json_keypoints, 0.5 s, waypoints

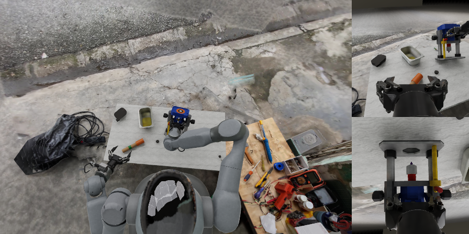R 544 -4 379, 74 -9 -67, 14 99 2, 66. L 303 331 396, 80 -22 -56, -27 -96 0, 97. Camera 61 -6 1553, 39 2 -92, 8 -100 1
{"right": {"points": [455.2, 7.4, 459.0, 537.9, -46.1, 378.2, 550.1, 39.0, 380.1]}, "left": {"points": [207.0, 357.5, 462.7, 286.9, 274.4, 395.5, 318.5, 386.7, 395.5]}}

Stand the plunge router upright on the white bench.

{"right": {"points": [425.9, -7.5, 437.3, 523.3, -34.0, 368.7, 525.2, 10.8, 368.8]}}
